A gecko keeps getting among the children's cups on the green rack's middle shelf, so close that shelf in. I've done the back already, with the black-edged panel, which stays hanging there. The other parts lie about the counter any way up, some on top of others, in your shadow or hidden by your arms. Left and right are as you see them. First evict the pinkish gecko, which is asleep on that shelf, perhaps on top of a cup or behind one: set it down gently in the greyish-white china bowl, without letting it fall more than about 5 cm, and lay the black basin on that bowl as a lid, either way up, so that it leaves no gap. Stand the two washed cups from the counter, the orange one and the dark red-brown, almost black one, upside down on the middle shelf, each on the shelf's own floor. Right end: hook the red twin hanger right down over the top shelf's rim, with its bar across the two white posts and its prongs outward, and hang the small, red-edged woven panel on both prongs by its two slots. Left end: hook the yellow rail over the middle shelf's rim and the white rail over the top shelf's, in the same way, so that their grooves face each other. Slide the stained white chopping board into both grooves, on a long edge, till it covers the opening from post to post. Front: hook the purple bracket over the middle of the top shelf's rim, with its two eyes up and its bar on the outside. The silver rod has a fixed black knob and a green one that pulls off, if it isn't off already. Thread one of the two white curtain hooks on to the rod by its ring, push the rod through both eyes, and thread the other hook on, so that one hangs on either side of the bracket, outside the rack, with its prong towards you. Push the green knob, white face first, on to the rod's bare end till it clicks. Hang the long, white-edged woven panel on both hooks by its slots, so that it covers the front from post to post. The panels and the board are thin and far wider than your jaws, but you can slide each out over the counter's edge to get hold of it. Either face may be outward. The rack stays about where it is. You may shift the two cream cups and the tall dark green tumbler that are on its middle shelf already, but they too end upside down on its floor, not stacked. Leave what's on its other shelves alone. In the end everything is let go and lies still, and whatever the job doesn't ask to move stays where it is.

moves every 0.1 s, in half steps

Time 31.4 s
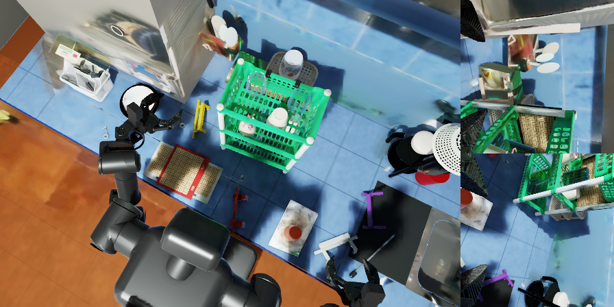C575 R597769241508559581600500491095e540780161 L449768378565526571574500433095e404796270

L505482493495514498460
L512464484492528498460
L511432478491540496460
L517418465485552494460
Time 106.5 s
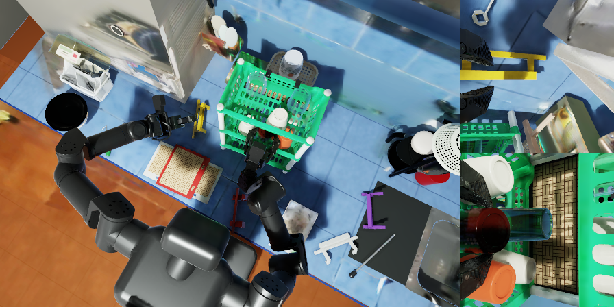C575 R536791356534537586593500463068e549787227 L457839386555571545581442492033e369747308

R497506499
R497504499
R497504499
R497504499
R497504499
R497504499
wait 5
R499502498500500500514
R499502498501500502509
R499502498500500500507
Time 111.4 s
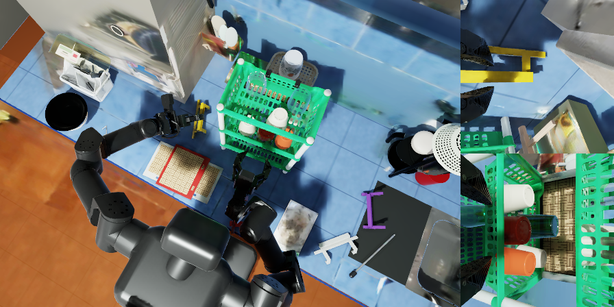C575 R526785330534537586593500463076e546791211 L464849392556570545580441492033e379755312

hold
hold
L502500499500500500468
L500500500500500500468
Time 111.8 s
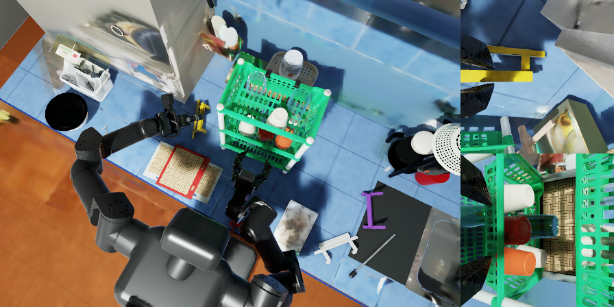C575 R526785330534537586593500463076e546791211 L464849393556570545580441492021e379755312

L500500500500500500477
L500500500500500500483
L500500500500500500483
L500500500500500500483
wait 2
L500488500
L500476500
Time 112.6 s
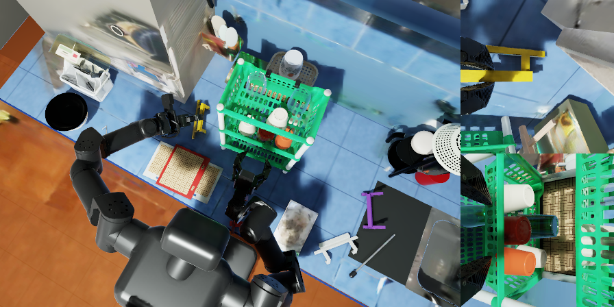C575 R526785330534537586593500463076e546791211 L464848392556570545580441492018e379755312

L501454502
L502438504
L503438505
L503444505
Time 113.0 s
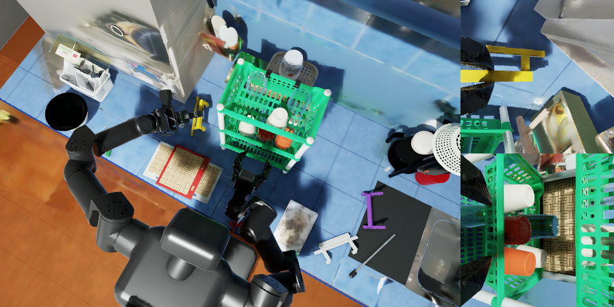C575 R526785330534537586593500463076e546791211 L464838392555570545581441492018e375750311

L504466503
L502484504
hold
hold
hold
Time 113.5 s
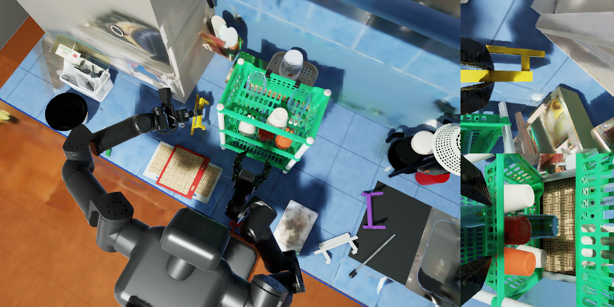C575 R526785330534537586593500463076e548790210 L464835393556570545580441492018e374749311

R524506489496490502460 L510474497499508489490
R547510478493478504460 L518448492498516480490
R592524468486470499460 L521418500497516474490
R610538460482462496479 L527400499494518469490
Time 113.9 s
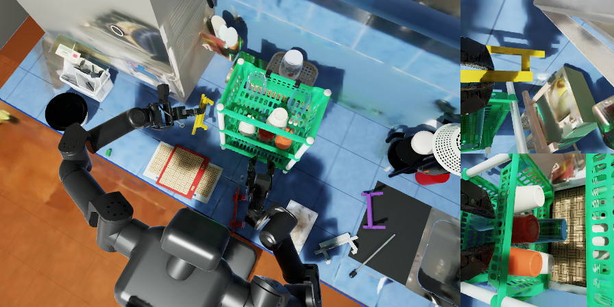C575 R533789326512544589599503485035e561783200 L469824389571561535569429486018e373746312

R625550458480466493491e604402403 L531390499495518466490
R622564456477468492500e577404421 L530390501493514467490
R613568456476470493500 L533394498491512466490
R615568455474474489500 L536392499490510465490
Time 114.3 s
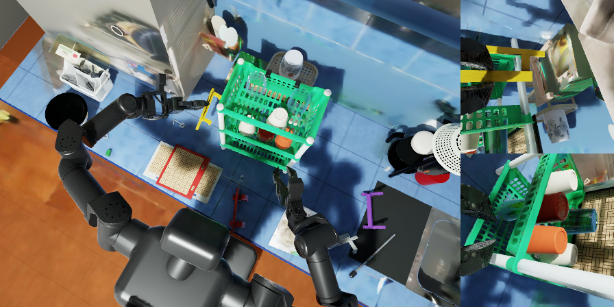C575 R553801317491558581599500511030e578763185 L476802387587543522547413485018e374743313

R609566453475476488500 L540396494488508461490
R606560453476478490500 L544398492485508456490e524522510
R602560446474480489500 L545426486481504453490e529538507
R602556446474482489500e519460501 L543450487479500450490
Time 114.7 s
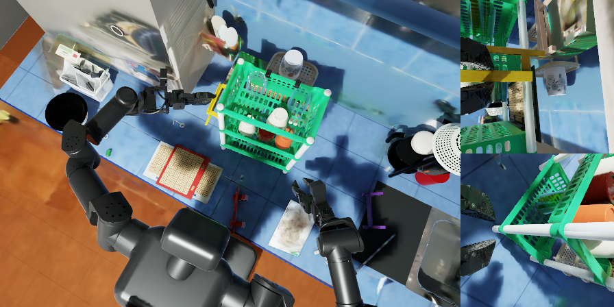C575 R572814307481572567596498529030e585749182 L485783385598514515515401494018e378747315

R602548444474484489500e514470504 L530492484481500462490
R598546441475488491500 L519510489487500473490
R598542437474490489500 L507512496493500488490
R596538433474490489500 L502510499
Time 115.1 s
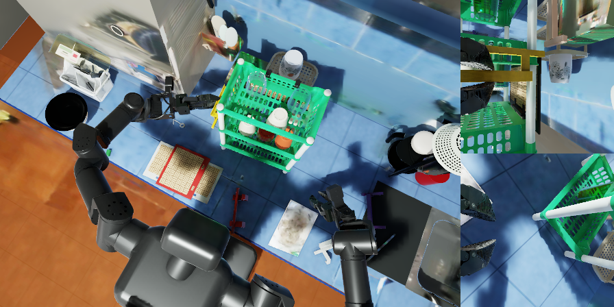C575 R591824293479584549592499540030e587744184 L489783383599499514499400501018e383753316

R592532431475492488500
R593530428475494488500
R589528421474496489500e502496504
R586524420474498489500e501498502
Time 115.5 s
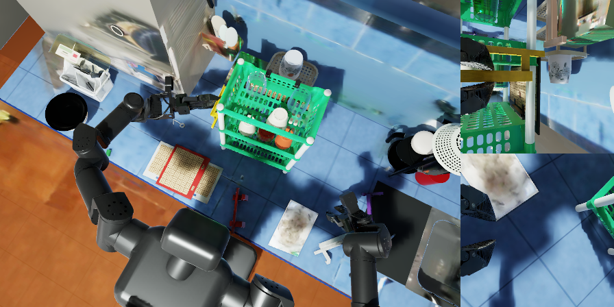C575 R609830277484594531590501544030e588741184 L489783383599499514499400501018e383753316

R578522418474502489500
R578522414474504489500
R578516409475504488500
R574516407475506488500
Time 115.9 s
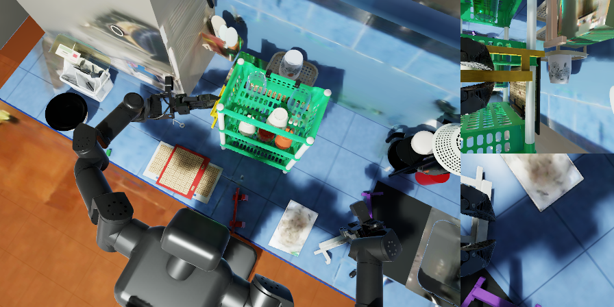C575 R623835259491599513591503542030e589740184 L489783383599499514499400501018e383753316

R571514401474510487500
R566514400475512488500
R549510420481508490500
R534508438487508493500
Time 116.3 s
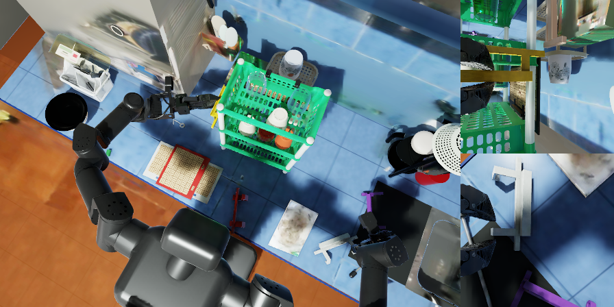C575 R635837242499600499593502536030e589738183 L489783383599499514499400501018e383753316

R517504468494504497500
R509502484
R503500496
R503500496
R503500496
R503500496
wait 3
L511502494501500502490
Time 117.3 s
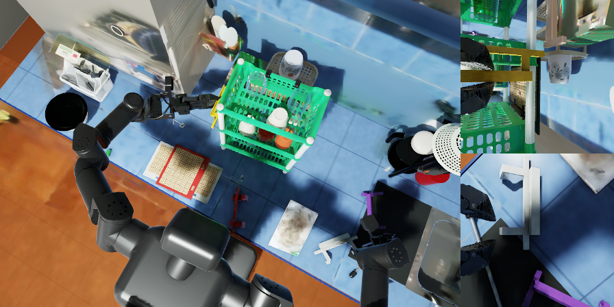C575 R636838239500600497594501535030e589737183 L489783383599499514499400501018e383753316

L521504488504498503490
L524504485
L524506485504500503490
L516510491
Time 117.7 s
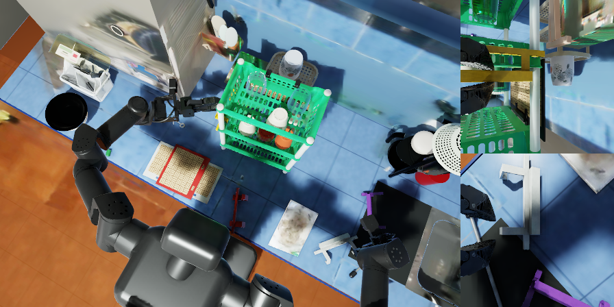C575 R636838239500600497594501535030e589737183 L493785381599501515501400499018e382753315

L510512492
L504516498
L502516499
L500518500
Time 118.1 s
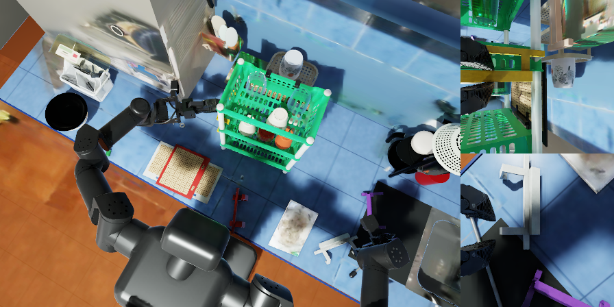C575 R636838239500600497594501535030e589737183 L494787380599501515501400499018e383754315

L500520500
L501514497
L501506497
hold
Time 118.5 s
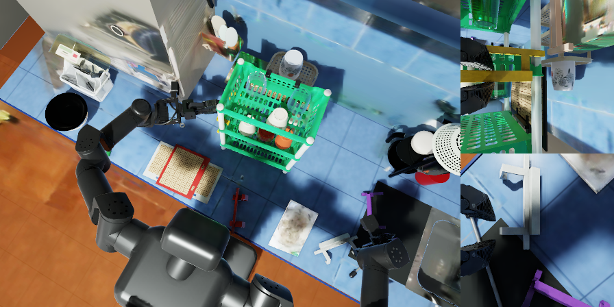C575 R636838239500600497594501535030e589737183 L494789380599501515501400499018e384755315

hold
L500500500500500500514
L500500500500500500514
L500500500500500500512
L500500500500500500506
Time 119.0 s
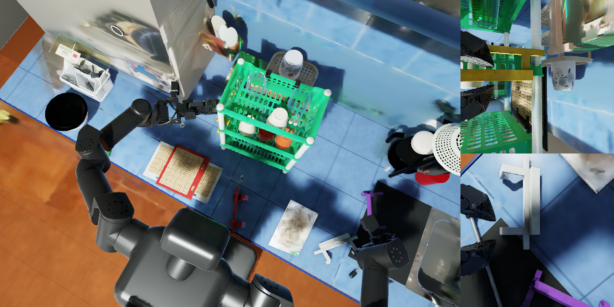C575 R636838239500600497594501535030e589737183 L494789380599501515501400499029e383755315

hold
hold
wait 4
L483500498
L468500495
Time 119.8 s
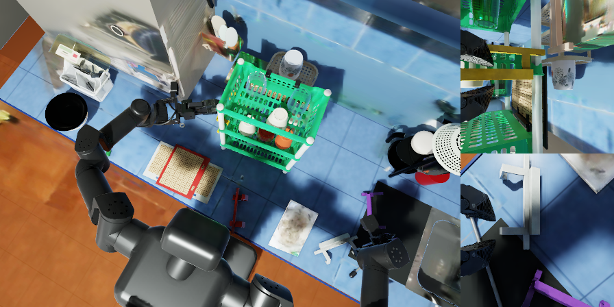C575 R636838239500600497594501535030e589737183 L492789380599501515501400499031e382755314

L450502493
L444500490
L443500493
L450500493
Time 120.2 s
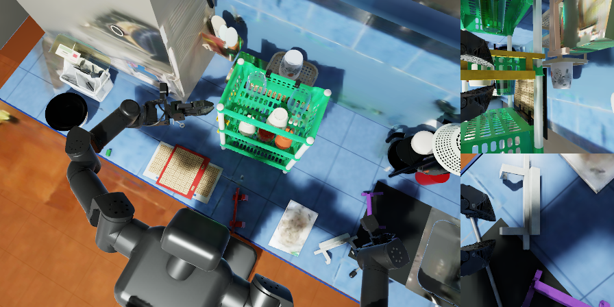C575 R636838239500600497594501535030e589737183 L482789379599501515501400499031e377752312

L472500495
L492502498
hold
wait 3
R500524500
